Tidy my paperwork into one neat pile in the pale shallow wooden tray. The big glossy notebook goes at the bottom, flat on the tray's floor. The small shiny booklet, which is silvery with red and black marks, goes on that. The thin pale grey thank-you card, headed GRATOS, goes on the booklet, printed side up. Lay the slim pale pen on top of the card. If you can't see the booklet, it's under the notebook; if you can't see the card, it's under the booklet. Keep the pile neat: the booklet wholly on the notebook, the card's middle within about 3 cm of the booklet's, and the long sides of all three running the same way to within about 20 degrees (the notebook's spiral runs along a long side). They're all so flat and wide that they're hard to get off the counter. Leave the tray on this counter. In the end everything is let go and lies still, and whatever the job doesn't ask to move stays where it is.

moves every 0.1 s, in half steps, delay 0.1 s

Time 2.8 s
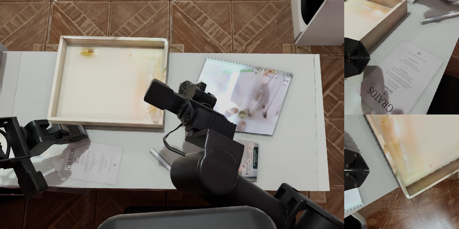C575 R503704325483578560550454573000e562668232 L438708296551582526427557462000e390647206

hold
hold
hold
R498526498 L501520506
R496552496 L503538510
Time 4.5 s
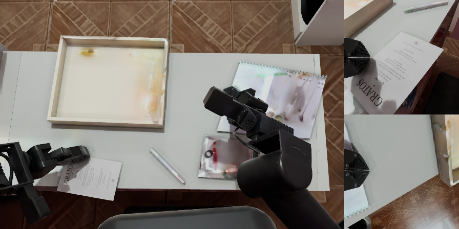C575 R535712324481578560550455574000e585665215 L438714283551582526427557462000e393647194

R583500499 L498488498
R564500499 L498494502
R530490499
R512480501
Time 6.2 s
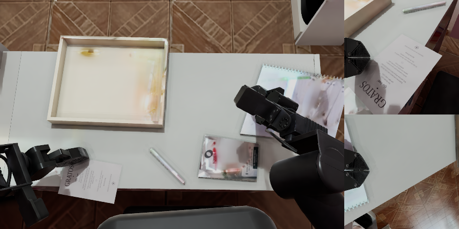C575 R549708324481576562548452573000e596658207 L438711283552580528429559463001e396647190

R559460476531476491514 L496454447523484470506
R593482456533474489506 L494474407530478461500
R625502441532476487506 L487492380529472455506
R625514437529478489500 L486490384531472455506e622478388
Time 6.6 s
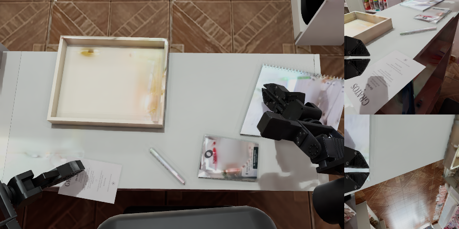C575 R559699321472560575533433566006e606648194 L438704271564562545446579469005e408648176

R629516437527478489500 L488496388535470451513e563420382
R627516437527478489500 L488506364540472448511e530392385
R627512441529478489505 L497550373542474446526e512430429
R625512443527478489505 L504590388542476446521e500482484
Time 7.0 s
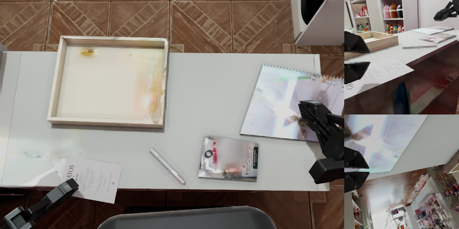C575 R581698311461542582518416552006e617631185 L435703261566536566471593478019e420645164

R624510447527478489507 L535584433531486459507e501512510
R624506451529478491505 L562562482517496474500
R602526465533478491523 L556528520501502490491
R562530482523486492521 L521500528502500498494
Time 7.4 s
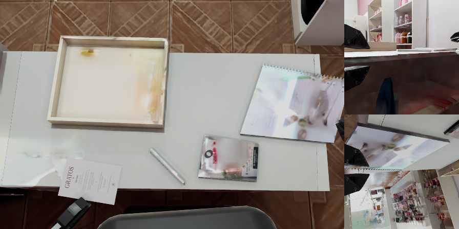C575 R602699299448525581505406532014e622627193 L440716253565511575493599492030e422645163

R545534493523486494515 L516498518e485498504
R535522492521486496506 L513500511e480494502
R515548514521484496522 L508502499
R489566529529480495521 L502502496
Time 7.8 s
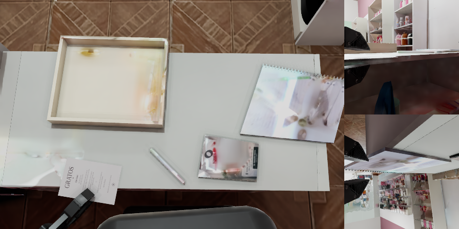C575 R611706295439515578497402517034e621634208 L443715257565509576494600493026e420646164

R459546560520488498507
R445512583510496499500
R457494560504500500492 Le480492502
R468496533502500502495 Le478490502
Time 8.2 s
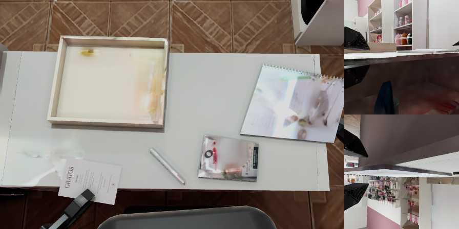C575 R604714305434509574494400506046e614643224 L443715257565509576494600493026e420645164

R485500512 L503504494
R494502503
hold
hold
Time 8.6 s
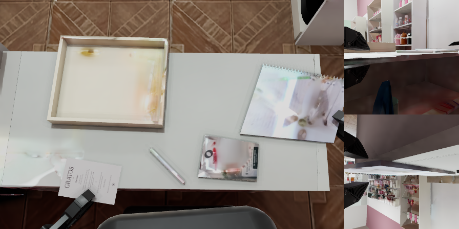C575 R602713308433508574494400506042e614644224 L443716257565510575494600493026e418644164

hold
hold
hold
hold
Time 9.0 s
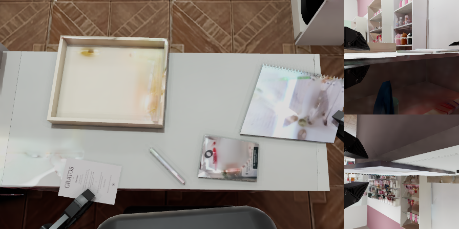C575 R602714308433508574494400506042e614644224 L443715257565510575494600493026e418644164

hold
R498500500500500500460
R498498500500500500460
R500498500500500500468
R502498500500500500488
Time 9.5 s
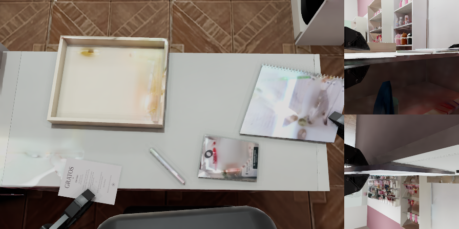C575 R601713308434508574495400506011e614644223 L443715257565510575494600493026e417644164

R502470498502500502492
R502436498506500505492
R462418502506498505493
R417416509506496505493
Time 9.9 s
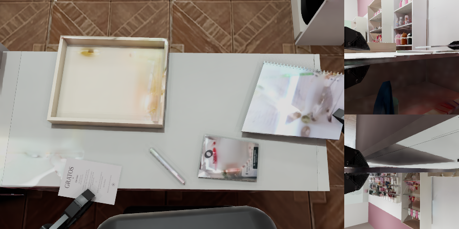C575 R600706309434505575496400504008e616641218 L443715257565510575494600493026e417644164

R378436509504492504493
R368458512502492502493
R361464519500494502493
R361462521500494502493
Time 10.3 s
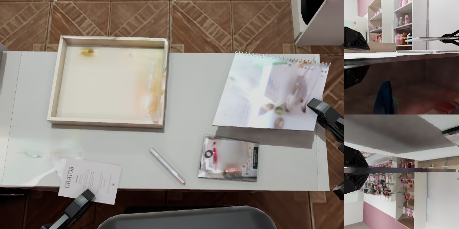C575 R574696313431506572496400504008e617640206 L443715257565510575494600493026e417644164

R363458522502494502493
R361458523502494502493
R359462523502494502493e458546498
R358460527502494502493e451550507
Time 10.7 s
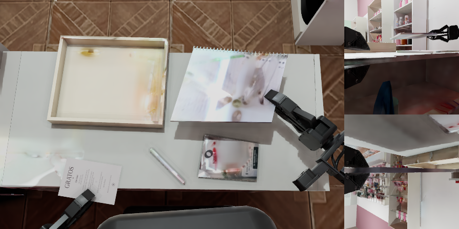C575 R551692317429509570493400506008e613645203 L443715257565510575494600493026e417644164

R358462529504494500493
R358464529504494498493
R356472529502494496493
R356476529503494494493
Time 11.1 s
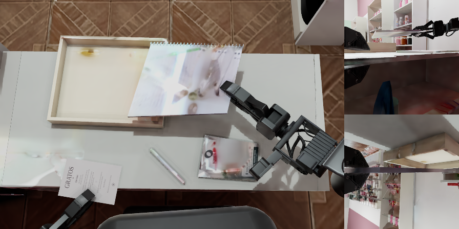C575 R524690321427513567489401506008e602655206 L443715257565510575494600493026e417644164

R358478529503494492493
R356478529503492492493
R356478529503492492493
R356482529503494490493
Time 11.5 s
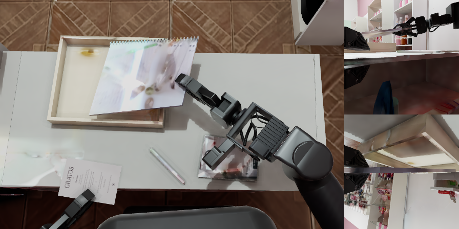C575 R496690327425520564479402506008e589663215 L443715257565510575494600493026e417644164

R385482524503496494493
R410482517502496498493e459508548
R456488513e487500531
R481486504
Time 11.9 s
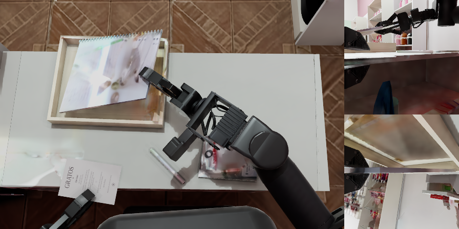C575 R476690330425524562473404505008e577667223 L443715257565510575494600493026e417644164

R498488504
R498490502
R498488502
R498488502
R498490502
R500492502
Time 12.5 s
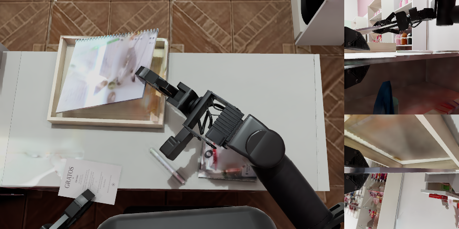C575 R475689330425524561473404505008e577667225 L443715257565510575494600493026e417644164

R500494502
R500496502
hold
hold
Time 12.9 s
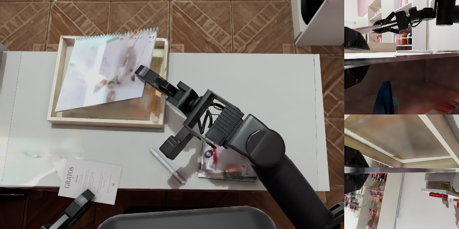C575 R475689331425523562474404504008e577667225 L443715257565510575494600493026e417644164

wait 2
R496518500
R490536499
R486552497
R484552496498500498493
R488542499e501498512
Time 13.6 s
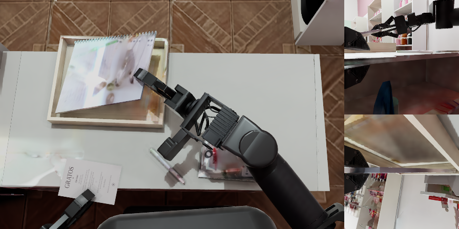C575 R473696331425523562474403504008e575667226 L443715257565510575494600493026e417644164

R492532497e506496515
R496514498499500492514
R496502498497500488513
R500504498496500477517
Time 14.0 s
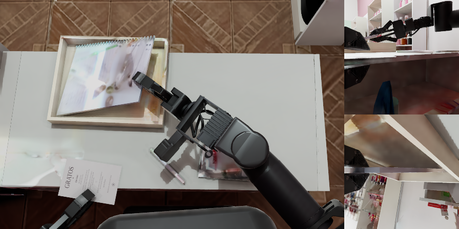C575 R471699331426525562472404505013e575667227 L443715257565510575494600493026e417644164

R508520497494500465510
R510518497492500463509e513490530
R510512497492498463506e512488537
R508508497494498463506
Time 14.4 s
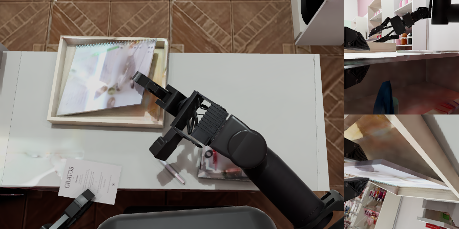C575 R473701331434545561451414511027e575666231 L443715257565510575494600493026e417644164

R508506497494498463500
R508506497494498463500
R508502499494498463500
R515498496494500465500
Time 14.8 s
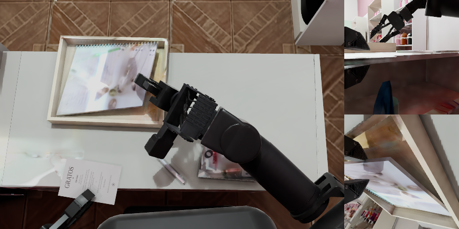C575 R476704330451566557427433515032e574664239 L443715257565510575494600493026e417644164

R521494494495500469500e501482544
R515500496498498482500e511486531
R510504501501498492500
R508510499
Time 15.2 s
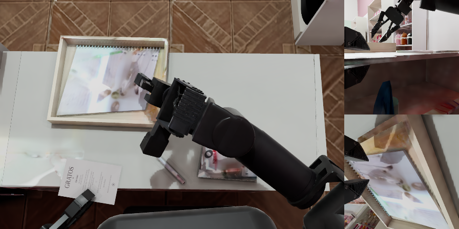C575 R477702330459572555420442516032e573662244 L443715257565510575494600493026e417644164

R508510497
R508510497
R508510499
R506508499
R504508498
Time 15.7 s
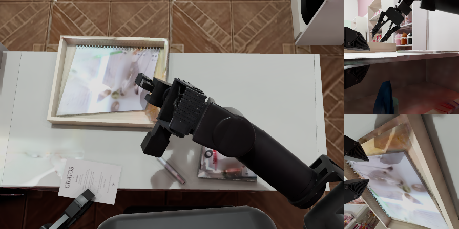C575 R478702330459573555419443516032e573662244 L443715257565510575494600493026e417644164

R504504498
hold
hold
hold
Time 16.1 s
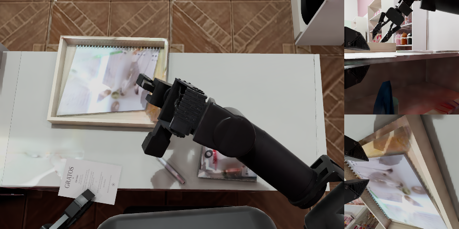C575 R478703329460573555419444516032e574662244 L443715257565510575494600493026e417644164

hold
R502474496
R505448492
R535440478498498496500
R564446463497494492500
R594478452496492485489
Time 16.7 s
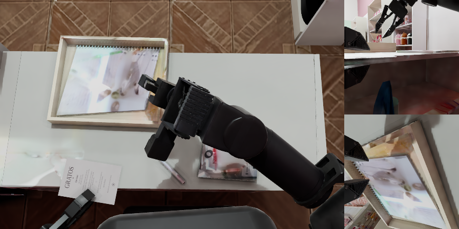C575 R483695325461576553417446516032e578661244 L443715257565510575494600493026e417644164

R607504443494490483489
R613518440494490481484
R613518442494490481489
R611520439492490483488
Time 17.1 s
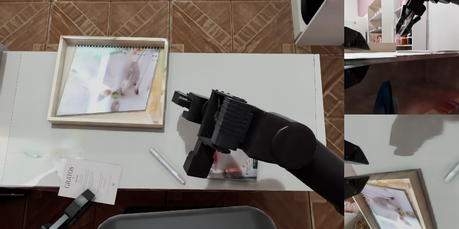C575 R504695313467582546411457512019e595655238 L443715257565510575494600493026e417644164

R613518442492490481492
R609526441492490481487
R602534445492490481491
R564546465494492485500
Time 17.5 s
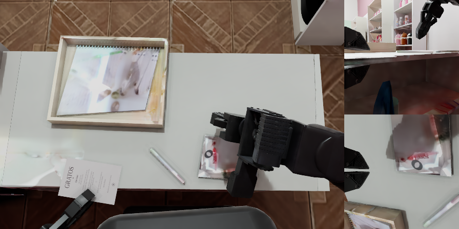C575 R525700301475588539405469508002e610646231 L443715257565510575494600493026e417644164

R526550487497494490500
R503534494
R496512496
R496500500
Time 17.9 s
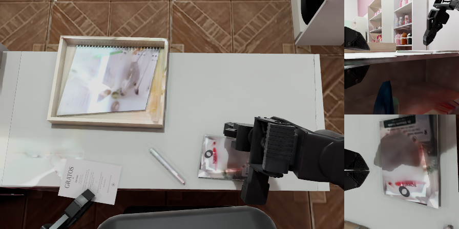C575 R531707298479591536403476505000e614643229 L443715257565510575494600493026e417644164

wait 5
R500520500
R500540500
R500540496
R501526494
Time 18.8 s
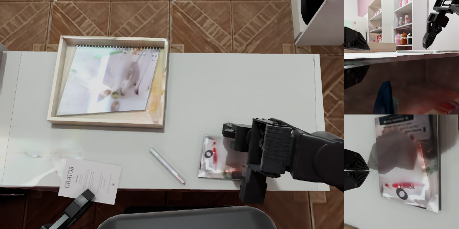C575 R531712299479591537403475505000e613644228 L443715257565510575494600493026e417644164

R501512476
R501506454
R499502430
R501502418
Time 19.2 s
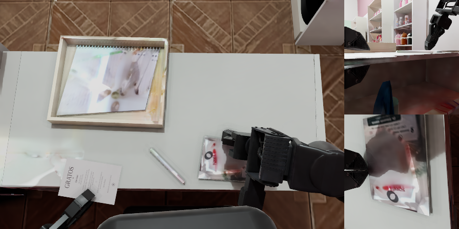C575 R531714293479590537403475505000e614643225 L443715257565510575494600493026e417644164

R500502428
R498502443
R499492472
R501482490
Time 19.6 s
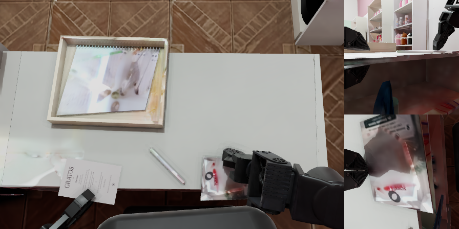C575 R531714281479591536403475505000e617640218 L443715257565510575494600493026e417644164

R504484502
R504490504
R502496502
R502498502
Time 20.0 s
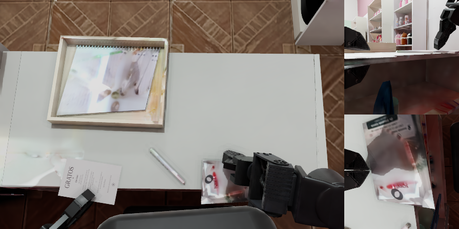C575 R531712281479591536403475505000e619638218 L443715257565510575494600493026e417644164

R502498502
R502498502
R502498502
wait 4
R502478500503506512500
R502456498507512525500
R514462465510516537514
R521476434511518545506
R533498399509516547506
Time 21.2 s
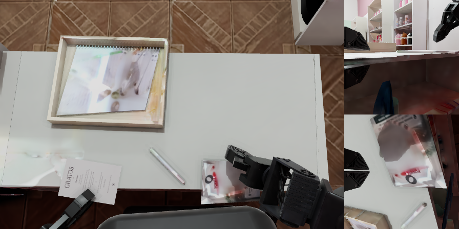C575 R532702280460577550415449511006e627622213 L443715257565510575494600493026e417644164

R534510387507516547500
R539520377503518545505
R539518383503520545505
R536518391505518547507
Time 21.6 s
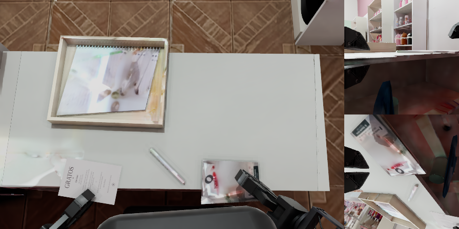C575 R537699265444555562438423513007e632607211 L443715257565510575494600493026e417644164

R535516399509520547505
R533532417509522547514
R526550430509522547513
R511574469511520543524
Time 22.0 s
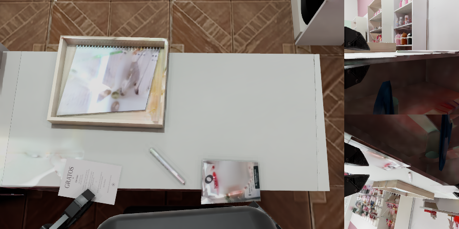C575 R543703246438524575476404511021e626617196 L443715257565510575494600493026e417644164

R500592500512518541519
R482560540510512523505e434590457
R465528563505506507500e461554486
R470502555504504502493
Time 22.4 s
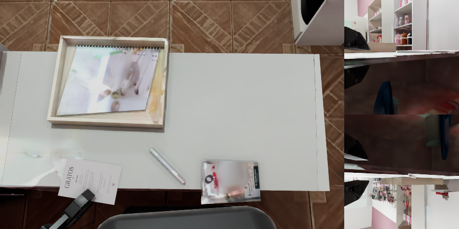C575 R541715249441509580495400508035e616632185 L443715257565510575494600493026e417644164

R478500536502502500495
R486500517
R493498505
hold
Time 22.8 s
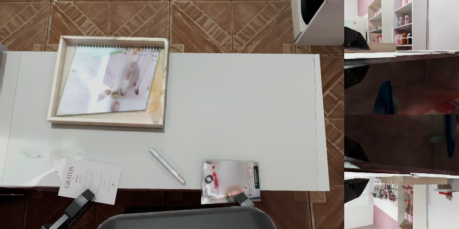C575 R537715255442508581495400506030e614635186 L443715257565510575494600493026e417644164

hold
hold
R498500498498500502471
R498500498500500502471
R500500498500500500480
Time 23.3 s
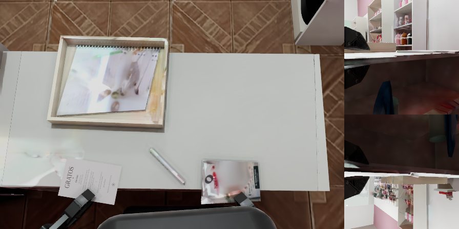C575 R537715255442507581496400506014e614635186 L443715257565510575494600493026e417644164

R502506498498500498493
R496476504500500500493
R489446509504500502493
R462420532507498507493
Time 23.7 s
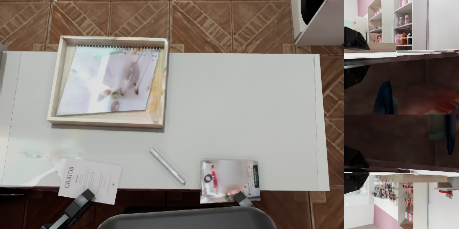C575 R536712256442507581496400506007e615635186 L443715257565510575494600493026e417644164

R440408552509498507494
R420426572508500505494
R411452583
R404462590504502504494
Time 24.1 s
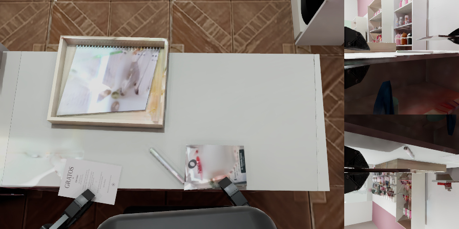C575 R524700266441506581496400505007e615635187 L443715257565510575494600493026e417644164

R404464592502500502494
R402464592
R402462592502500504494
R402470592496502504494
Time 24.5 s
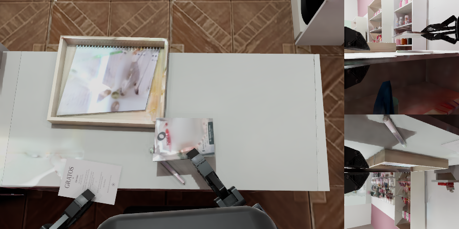C575 R504697283441508581496400507007e604648190 L443715257565510575494600493026e417644164

R402472592494502503494
R402476592487504507494
R402478592483504508494
R402480592479504508494
